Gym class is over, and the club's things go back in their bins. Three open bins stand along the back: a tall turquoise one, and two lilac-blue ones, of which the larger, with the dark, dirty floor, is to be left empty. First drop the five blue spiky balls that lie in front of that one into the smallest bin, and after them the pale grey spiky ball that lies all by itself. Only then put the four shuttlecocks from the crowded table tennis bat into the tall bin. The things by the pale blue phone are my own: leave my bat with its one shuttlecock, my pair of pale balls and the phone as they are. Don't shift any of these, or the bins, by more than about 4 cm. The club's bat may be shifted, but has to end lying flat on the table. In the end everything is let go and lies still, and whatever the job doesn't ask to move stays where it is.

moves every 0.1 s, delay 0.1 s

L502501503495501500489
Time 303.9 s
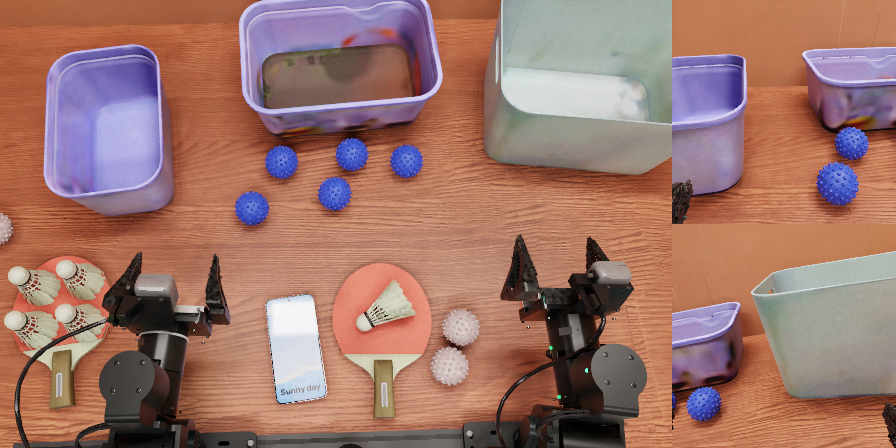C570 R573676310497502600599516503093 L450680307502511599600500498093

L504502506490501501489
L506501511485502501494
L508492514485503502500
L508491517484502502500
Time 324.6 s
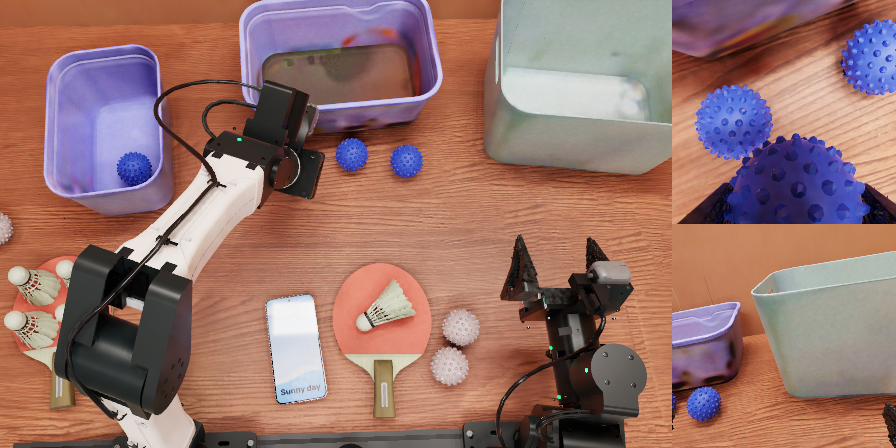C570 R573676310497502600599516503093 L486702348514590541596498471052

L454456513503484494500
L462460511503486494500
L467463509503488494500
L467465508503489494500
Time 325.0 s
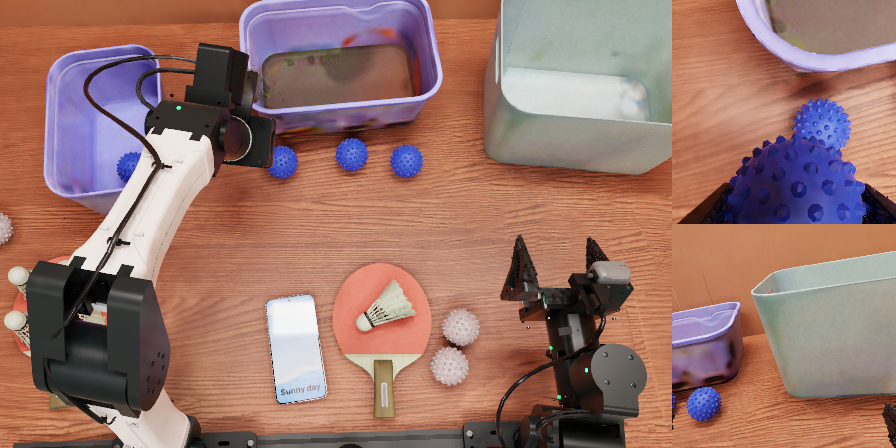C570 R573676310497502600599516503093 L469691353508590542599496488052

L465467509503488494500
L464470508502488494500
L464474508501488494500
L464480508501489494500
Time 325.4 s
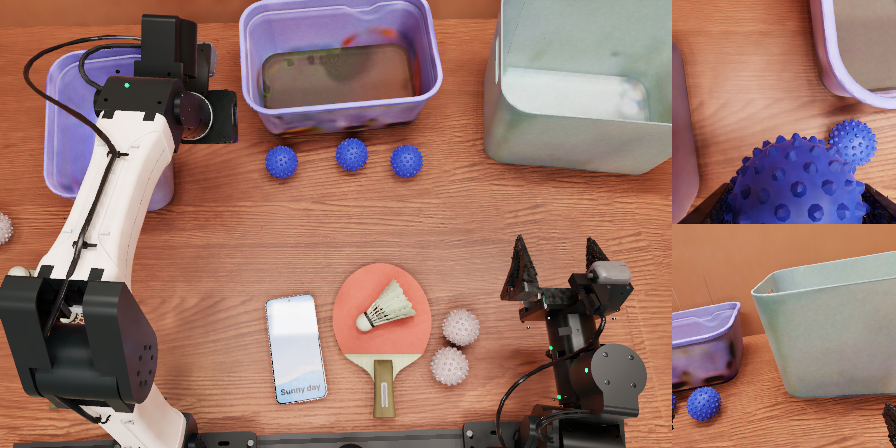C570 R573676310497502600599516503093 L456680357506589545600493501052

L463487509499488494500
L462492508498488493500
L462495509499488493500
L461497509499488493500
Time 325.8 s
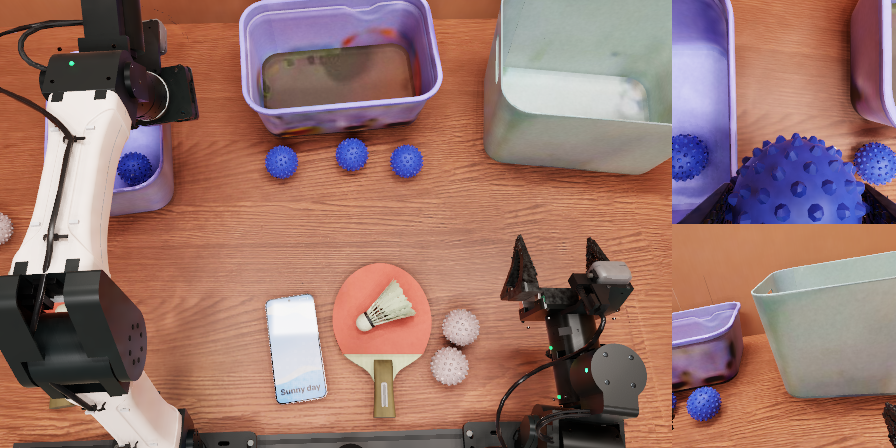C570 R573676310497502600599516503093 L443675360504589546599489513052

L462502509498488493500
L462506510498488492500
L464513510498488492500
L466516509498488493500
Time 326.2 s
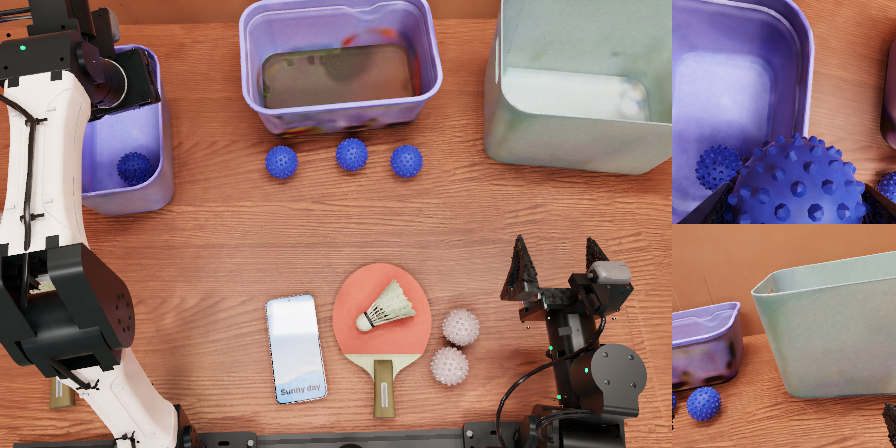C570 R573676310497502600599516503093 L429675365502589546596485524052

L470522510497488494500
L472526511497488494500
L478529510496489496500
L482527509497491497500
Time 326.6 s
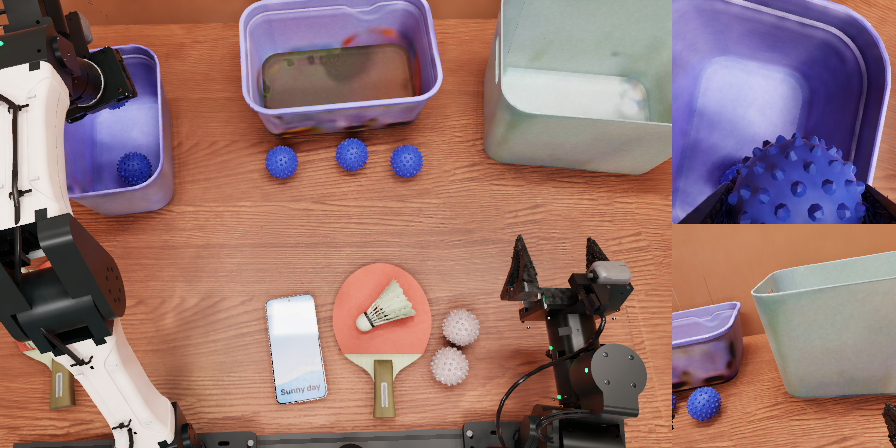C570 R573676310497502600599516503093 L420681368501590543593483534052

L486521509498492498500
L489511506500493499500
L489510505500494500500
L490510504500494500500
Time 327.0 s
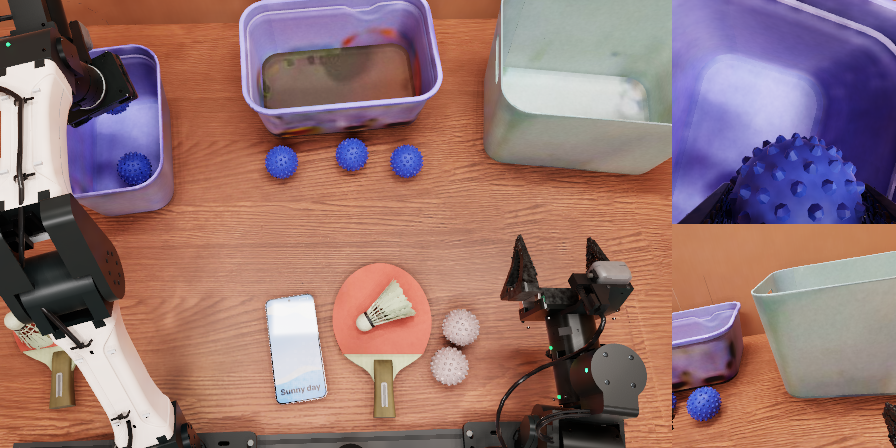C570 R573676310497502600599516503093 L417690371501592540590482539052

L490513503498494500500
L490513502498494500500
L490511502499494500500
L491509502499495501500
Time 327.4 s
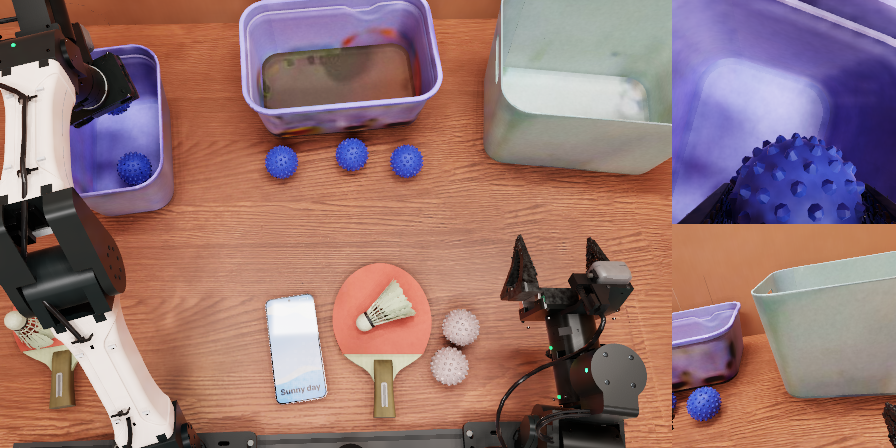C570 R573676310497502600599516503093 L416693372500592539589483541052

L491509502499495501500
L491510502499495500500
L492507501499495500500
L493504501500496500500
